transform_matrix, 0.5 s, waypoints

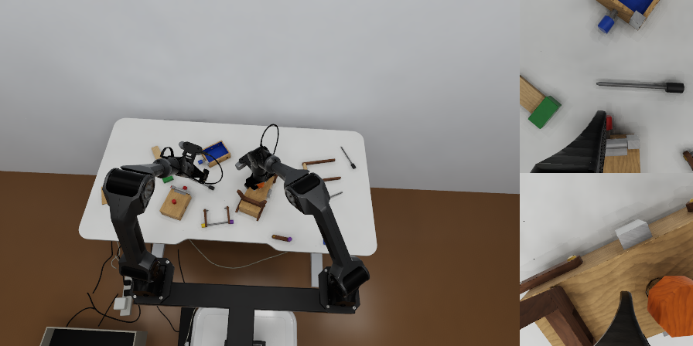R 390 -26 91, 3 4 -100, 69 -72 -1, 59. L 394 231 147, 31 -12 -94, -34 -94 0, 99. Camera -146 -27 1200, 47 0 -89, 5 -100 2
right matrix: 0.721 0.693 0.027 0.390 0.692 -0.721 0.036 -0.026 0.045 -0.007 -0.999 0.091; gripper: 0.059
left matrix: 0.887 -0.341 0.312 0.394 -0.321 -0.940 -0.115 0.231 0.333 0.002 -0.943 0.147; gripper: 0.099

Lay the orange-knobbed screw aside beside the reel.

right matrix: 0.925 -0.379 0.014 0.388 -0.379 -0.925 0.019 -0.025 0.006 -0.023 -1.000 0.089; gripper: 0.060
left matrix: 0.885 -0.344 0.315 0.393 -0.322 -0.939 -0.121 0.231 0.337 0.005 -0.942 0.147; gripper: 0.100
